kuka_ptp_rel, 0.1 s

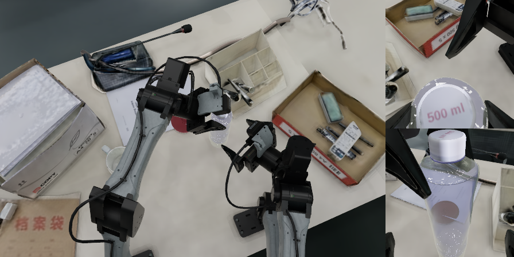R joints -28 23 26 -33 -49 -23, 217 -202 215, 86 40 -33, 42 -91 0, 97. L joints -41 119 117 -64 48 58, 275 -172 245, -28 -74 -60, -94 34 2, 57. Camera 8 9 1082, 30 -11 -95, -36 -93 0

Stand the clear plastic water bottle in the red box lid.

R: PTP_REL {A1 4.16, A2 1.24, A3 -1.09, A4 3.73, A5 4.06, A6 2.44}
R: GRIP(97.8)
L: GRIP(51.5)
